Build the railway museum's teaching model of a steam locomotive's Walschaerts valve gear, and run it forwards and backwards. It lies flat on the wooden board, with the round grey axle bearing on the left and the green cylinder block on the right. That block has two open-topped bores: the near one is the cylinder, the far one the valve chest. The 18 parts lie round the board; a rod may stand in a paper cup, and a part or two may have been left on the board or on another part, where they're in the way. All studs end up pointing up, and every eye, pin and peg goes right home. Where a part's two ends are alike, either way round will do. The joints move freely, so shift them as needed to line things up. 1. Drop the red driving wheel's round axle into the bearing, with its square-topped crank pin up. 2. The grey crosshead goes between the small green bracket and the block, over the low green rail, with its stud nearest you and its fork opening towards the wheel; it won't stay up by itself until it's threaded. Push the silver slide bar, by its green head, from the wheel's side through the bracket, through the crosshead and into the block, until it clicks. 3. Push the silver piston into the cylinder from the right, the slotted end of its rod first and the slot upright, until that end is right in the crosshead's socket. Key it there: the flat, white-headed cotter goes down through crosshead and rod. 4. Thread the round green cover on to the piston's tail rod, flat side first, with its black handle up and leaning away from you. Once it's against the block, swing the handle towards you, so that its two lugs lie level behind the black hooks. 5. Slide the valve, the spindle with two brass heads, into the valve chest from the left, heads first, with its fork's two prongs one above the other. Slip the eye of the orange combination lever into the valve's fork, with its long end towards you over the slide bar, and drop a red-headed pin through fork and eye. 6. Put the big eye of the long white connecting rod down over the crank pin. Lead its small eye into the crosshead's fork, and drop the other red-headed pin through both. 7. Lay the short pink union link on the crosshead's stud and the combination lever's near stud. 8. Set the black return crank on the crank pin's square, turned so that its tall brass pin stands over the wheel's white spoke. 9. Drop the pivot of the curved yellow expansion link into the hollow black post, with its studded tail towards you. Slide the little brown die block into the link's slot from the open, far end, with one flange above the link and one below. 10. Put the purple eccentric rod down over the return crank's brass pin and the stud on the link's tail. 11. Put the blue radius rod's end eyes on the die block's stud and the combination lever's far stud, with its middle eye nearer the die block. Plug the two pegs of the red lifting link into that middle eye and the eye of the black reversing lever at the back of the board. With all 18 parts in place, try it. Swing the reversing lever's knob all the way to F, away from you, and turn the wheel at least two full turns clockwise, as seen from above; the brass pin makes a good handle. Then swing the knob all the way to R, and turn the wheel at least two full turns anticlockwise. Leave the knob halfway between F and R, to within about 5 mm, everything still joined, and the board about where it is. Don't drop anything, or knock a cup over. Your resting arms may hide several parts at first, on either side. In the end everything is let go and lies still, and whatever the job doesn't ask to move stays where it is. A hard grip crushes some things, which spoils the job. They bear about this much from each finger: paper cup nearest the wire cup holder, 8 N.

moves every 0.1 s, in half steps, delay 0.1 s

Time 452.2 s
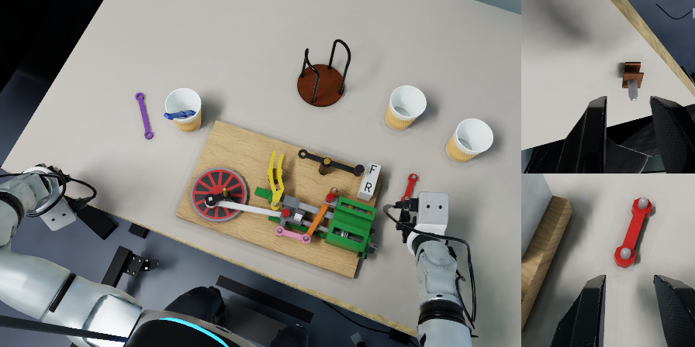C571 R571728308505566575600500494028e556673237 L395726324478588542412501452027e410649275

L480484510505496507500
L486488508504498505500
L492492506
L493494505
